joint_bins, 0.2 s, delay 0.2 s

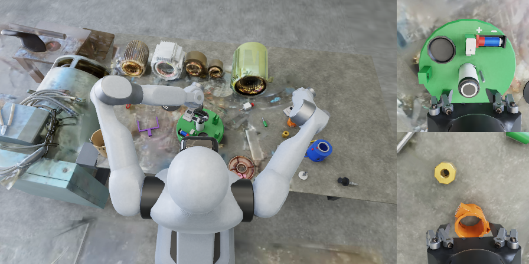R joints 37 57 -141 47 22 26 -33, 583 -576 33, 14 -22 -97, 84 54 0, 75. L joints -54 -73 100 -96 23 -31 36, 504 -4 165, 22 -11 -97, 44 90 0, 64. Camera -170 2 1291, 46 0 -89, 2 -100 1

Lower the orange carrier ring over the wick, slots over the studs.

128 128 128 128 128 128 128 49 128 128 128 128 128 128 128 185
